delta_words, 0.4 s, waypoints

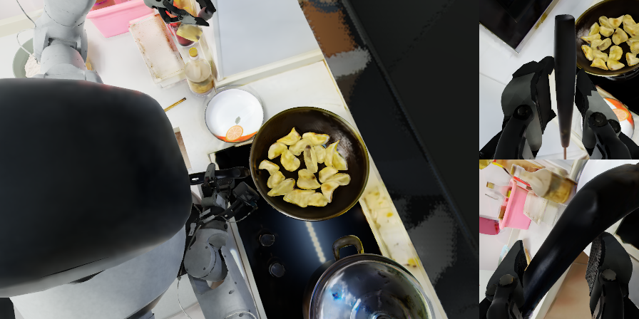R -58 830 201, 6 23 97, 51 83 -23, 59. L -61 496 420, 87 35 -34, -47 40 -79, 16. Camera 1026, 0 96 27, 100 0 0

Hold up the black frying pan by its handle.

R left 3 up 53 near 2 tipnear 4 ccw 11 tipleft 8 close 40 L close 16
